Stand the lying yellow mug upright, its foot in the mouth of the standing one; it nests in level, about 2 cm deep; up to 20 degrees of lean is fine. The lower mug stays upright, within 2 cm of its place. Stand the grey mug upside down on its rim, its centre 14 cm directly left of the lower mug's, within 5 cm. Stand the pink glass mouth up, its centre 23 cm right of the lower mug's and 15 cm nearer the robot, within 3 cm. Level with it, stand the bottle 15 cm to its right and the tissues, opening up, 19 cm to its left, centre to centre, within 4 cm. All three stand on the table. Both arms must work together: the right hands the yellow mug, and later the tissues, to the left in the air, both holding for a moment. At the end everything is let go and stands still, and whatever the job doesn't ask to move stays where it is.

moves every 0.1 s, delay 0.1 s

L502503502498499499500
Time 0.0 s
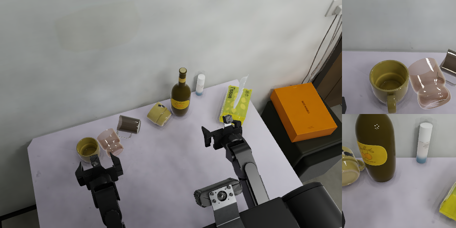C558 R547756410464537586593502538099e600767305 L441751370466532588593501536099e472766258

L502505505497499497500
L507510511494498494484
L512514517491497492484
L518522524488496489492
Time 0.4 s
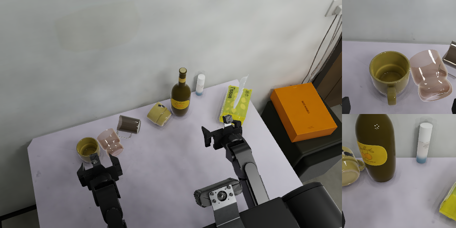C558 R547756410464537586593502538099e600767305 L442755371465541584592499539087e474767261

L520528526484495487500
L522530529483495486500
L522529530484495486500e504495545
L519527526486496488500e497494537
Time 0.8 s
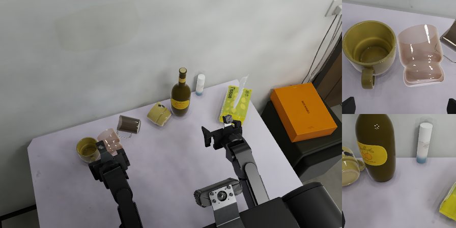C558 R547756410464537586593502538099e600767305 L448765379468565569588493548082e479767276

L516523522487498492500
L511517514491498494500
L512511513495500495500e494496515
L506506506497500497500e491497507
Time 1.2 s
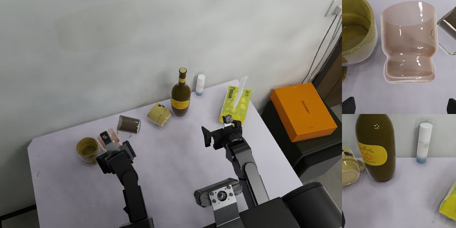C558 R547756410464537586593502538099e600767305 L453773385474578556584490553082e479765287

L501502504
L495500501
L495500501
L495500501
L495500501
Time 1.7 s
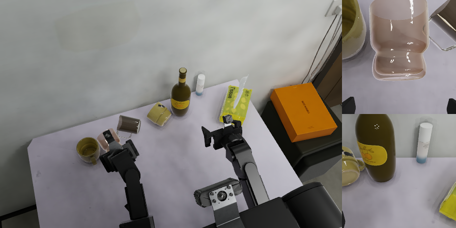C558 R547756410464537586593502538099e600767305 L455774386476580555585490552082e478765288

L496500501
hold
hold
hold
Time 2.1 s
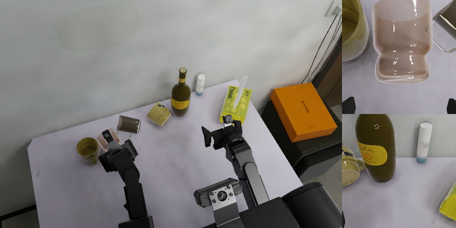C558 R547756410464537586593502538099e600767305 L454774386475580555585490552082e477765288

hold
L499503503
L498507505499499501500
L497515510496499501500
L496521515495499502500e487494514
L497521515496499501500e485493514
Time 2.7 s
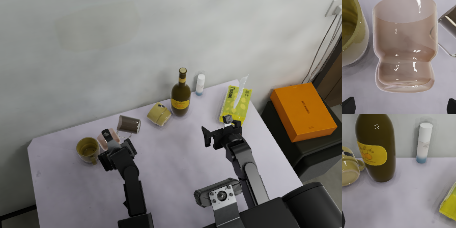C558 R547756410464537586593502538099e600767305 L453778389473581553584492554082e476764290

L498520512496501501500
L498518507497500501500
L500515506
L501512506
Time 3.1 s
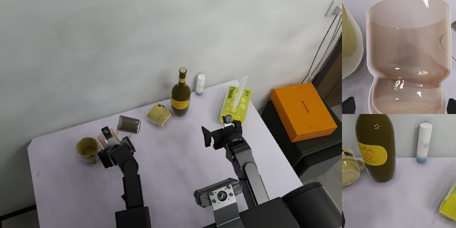C558 R547756410464537586593502538099e600767305 L450784394471582550583496555082e472762295

L501511507e491496505
L501508506e489496504
L498506503
L500503501
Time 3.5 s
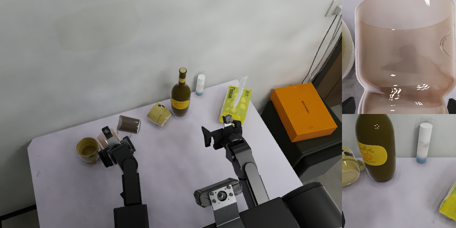C558 R547756410464537586593502538099e600767305 L450788396472582549583496555082e470761296

L503502500
L503501501
L503501501
L503501500
L503500501
L502500501500501499460
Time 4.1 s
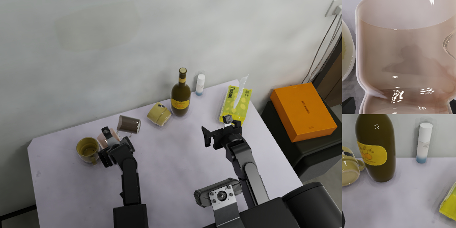C558 R547756410464537586593502538099e600767305 L449789396471582549583496555082e469761296

L502500500500501499460
L500499500500500500460
L499499500500500500460
L500499500500500500460
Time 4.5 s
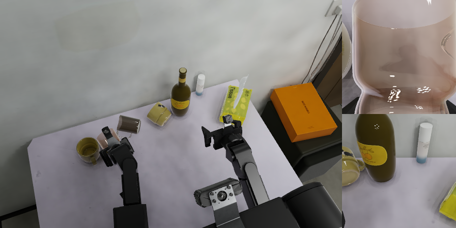C558 R547756410464537586593502538099e600767305 L450789396472582549584496555070e469761296

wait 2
L500497500
L501494499
L501488498
L502484496
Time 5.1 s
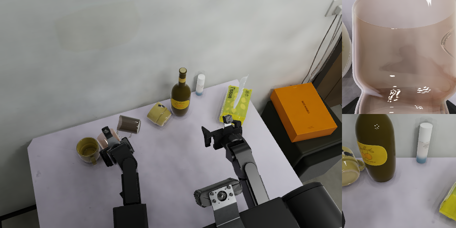C558 R547756410464537586593502538099e600767305 L450788395473584548584496555070e469760296

L502478496502504502490
L502477494503508502490e483499489
L502484489503513502490e476499481
L503492485501518503490
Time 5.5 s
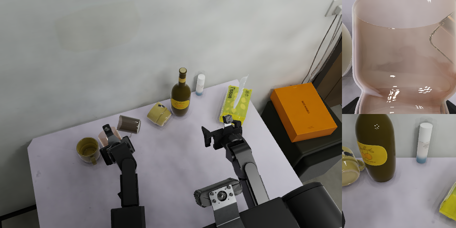C558 R547756410464537586593502538099e600767305 L452782394477583550588496548070e465760294

L506500483501521503490
L507502484501524503490
L505504484501520503490
L501504487501516503490
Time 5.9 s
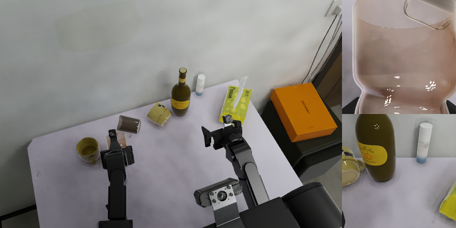C558 R547756410464537586593502538099e600767305 L455784389491583554598497521070e456759286

L504506492501511501490
L502507495501506501490
L502508497500503500490
L501510497
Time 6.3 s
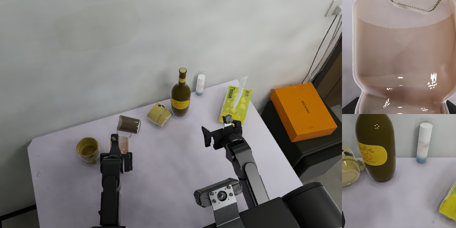C558 R547756410464537586593502538099e600767305 L456786386498582557600500504070e450758281

L500508498
L499508497
L500505497
L500504497
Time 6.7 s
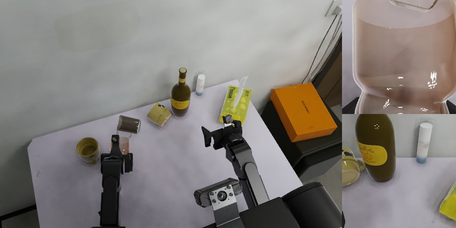C558 R547756410464537586593502538099e600767305 L456787386498582557600500503070e450758281

L500503498
L500503498
L500503498500500500515
L500502498500500500515
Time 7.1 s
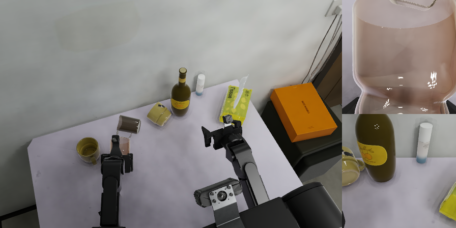C558 R547756410464537586593502538099e600767305 L456788386499582557600500503070e450758280

L499501499500500500514
L499501499
hold
hold
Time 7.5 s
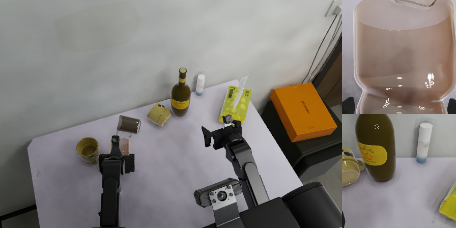C558 R547756410464537586593502538099e600767305 L456788385498582557600500503083e450758280

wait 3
L500499498
L500497497
L500490494
L501486491
L501476495500500500500
L500471498498500500500
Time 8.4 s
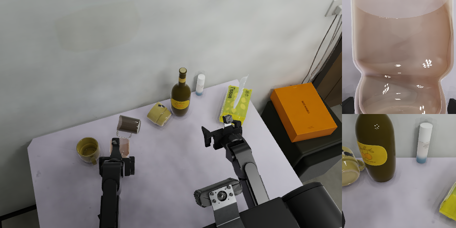C558 R547756410464537586593502538099e600767305 L456787381499584554600500502083e449758279

L499467510495500500512
L497462522492500500512
L499464533491500499507
L504473534490501498500
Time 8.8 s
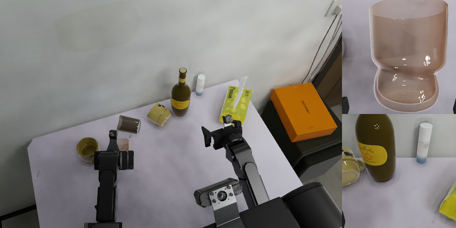C558 R547756410464537586593502538099e600767305 L455779381498590543600500503094e447756284

L509488525490501498500e491479540
L506493518493501499500e488480529
L501496509496501502500
L495499503
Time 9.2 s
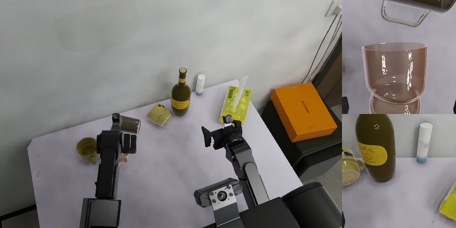C558 R547756410464537586593502538099e600767305 L457771391501595532600498501094e443748300

L498500501
hold
L499499501
L499499501
hold
L499499501
L499499501
L499498501
L500498502
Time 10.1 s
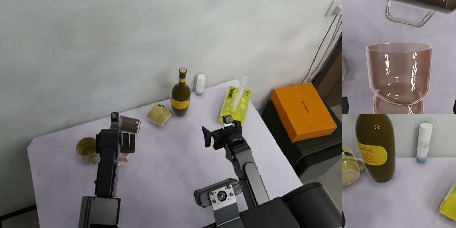C558 R547756410464537586593502538099e600767305 L456772391501595531600499502094e443747301

L500498501
hold
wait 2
R495502502500499498500 L500503501
R490504503500498496500 L500507503
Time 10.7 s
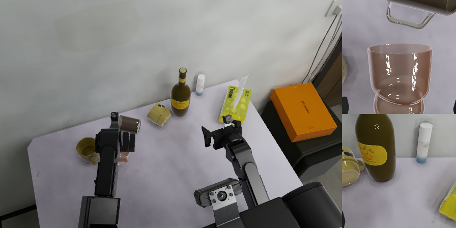C558 R547756410464537586593502538099e599767306 L456771392500595531600499502094e443747301

R479508508500496492489 L500516505500499500500
R467511512499494489489 L500522507500498500500e495495504
R455515516499491485494 L502524506e495494505
R449518518499490483500 L499523505498500501500
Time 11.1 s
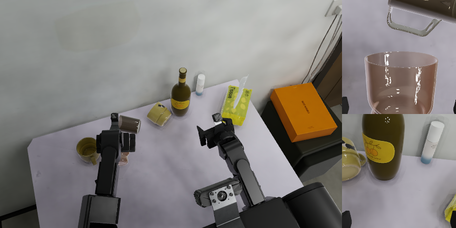C558 R539759413466542584590489542088e597766312 L456777394500595532600499504094e442746302

R444522518498490482500 L496517505
R443523519497490481500 L499514504
R443523518497489481500 L502512505
R445522518498490481500 L504511506e498495506
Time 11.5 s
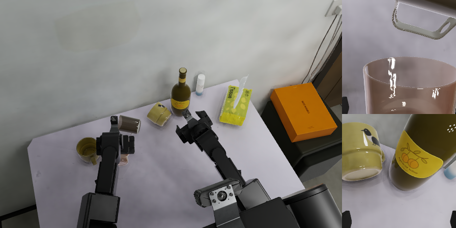C558 R519766420467552579578467554088e587764328 L454783395498595531600500506094e442746303

R453521515498492483500 L507510506e498494507
R458519511498492486500 L505509504
R473515508498495490500 L499507502
R483511505498497493500e492489519 L501506501
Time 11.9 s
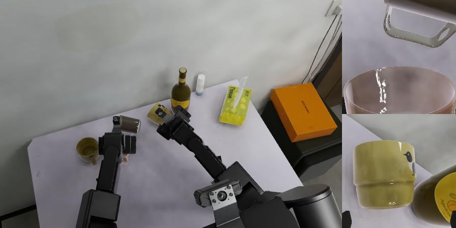C558 R502772426470559575563453562088e577759342 L455787397499595532600500505094e441744305

R491506502499498496500e498493512 L502503502
R495502501 L503501502
R502501502 L504500502
R503501502 L504499502
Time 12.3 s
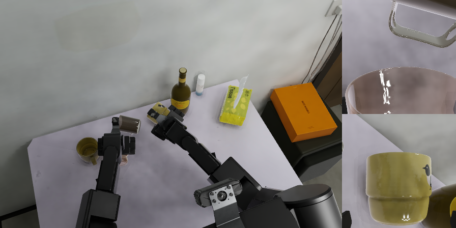C558 R497774427471562573559451564088e574757346 L454788397498595531600500506094e441744305

R503501503 L504499502
R502501502 L503499501
L502500501500500500460
L503500500500500500460
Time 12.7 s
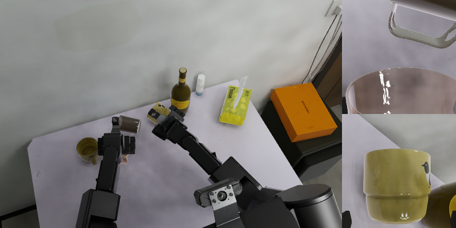C558 R498775427472562573559451564088e575756346 L454788397498595531600500506088e441744305

L503500500500500500460
L503500501500500500460
L503500501500500500460
L503500501500500499460
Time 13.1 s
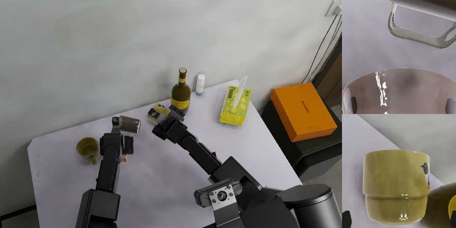C558 R498774427472562573559451564088e575756346 L455788398498595531600500506079e441744305

hold
hold
L499497499
L499495499
L500488499e491493500
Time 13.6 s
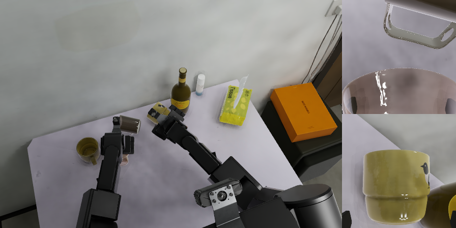C558 R498774427472562573559451564088e575756346 L455788398499595531600500505079e442744305

L499483498e488491500
L499475498505503502490
L498469498508502500490
Re505497506 L507471494513505498490
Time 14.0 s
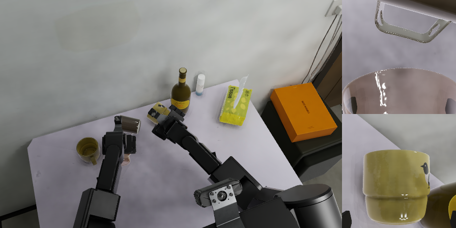C558 R498774427472562573559451564088e575756346 L458784397500595531600498505079e440743304

Re505497506 L514476491517506496490
L521484483520508494490e491511462
L525484483523510493490e492512458
L524483482523511495490
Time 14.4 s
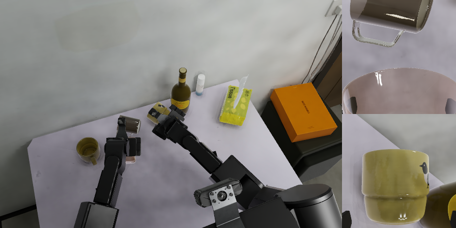C558 R498774427471562573559451564088e576756347 L466776395511584554599491494079e438747295

L528483483524510493490
L526483483524509493490
L523485482523509493490
L520489484523510494490
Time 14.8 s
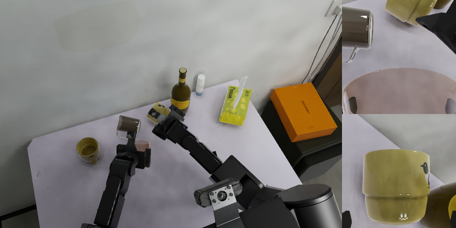C558 R498775427471562573559451564088e576756348 L479771390528559576596486475079e439751281

Re503497505 L517493486522510494490
Re504497505 L513499488521509494490
R502499502 L511507489521508495490
R502499502 L509514490519507496490
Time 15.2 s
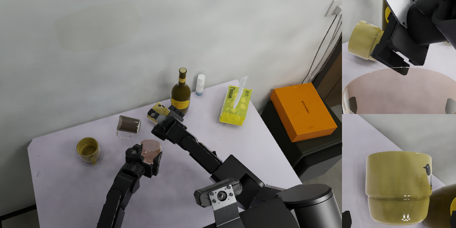C558 R498774427471562573559451564088e576755348 L489765386546522586589489455079e439753273

L511517489518508495490
L509515492515508496490
L507514494512506497490
L506506499509504497490
